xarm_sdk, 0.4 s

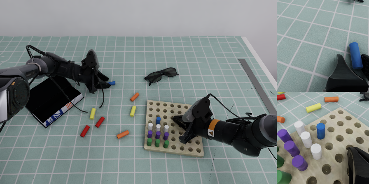R 331 -114 25, 58 60 -55, 71 -70 -1, 0. L 513 144 11, 22 -73 -65, -96 -29 0, 30. Camera 25 32 554, 63 -2 -78, -2 -100 2
right.set_servo_cartesian([331.0, -113.6, 25.3, -179.2, -56.5, 44.9])
right.set_gripper_position(0)
left.set_servo_cartesian([512.8, 144.5, 11.0, 179.6, -49.7, -72.9])
left.set_gripper_position(252)

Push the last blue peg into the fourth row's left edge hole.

right.set_servo_cartesian([329.2, -114.6, 21.5, -179.0, -54.9, 44.9])
left.set_servo_cartesian([508.3, 138.7, 10.7, 179.1, -49.2, -74.0])
left.set_gripper_position(0)
